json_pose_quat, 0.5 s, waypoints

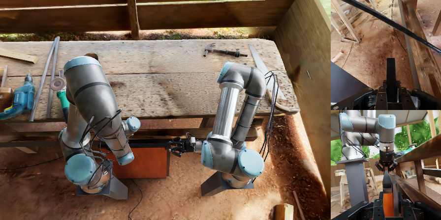R 197 -14 -129, 3 100 3, 99 -3 -16, 29. L 201 337 -113, -12 58 -80, 99 -2 -16, 20. Camera -194 25 1074, 47 -3 -88, -4 -100 1
{"right": {"position": [0.197, -0.014, -0.129], "rotation": [0.539, -0.538, -0.444, -0.472], "gripper": 0.029}, "left": {"position": [0.201, 0.337, -0.113], "rotation": [0.268, -0.695, -0.647, -0.164], "gripper": 0.020}}

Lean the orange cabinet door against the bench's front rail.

{"right": {"position": [0.194, -0.014, -0.133], "rotation": [0.540, -0.538, -0.443, -0.472], "gripper": 0.000}, "left": {"position": [0.201, 0.334, -0.118], "rotation": [0.266, -0.696, -0.647, -0.161], "gripper": 0.000}}
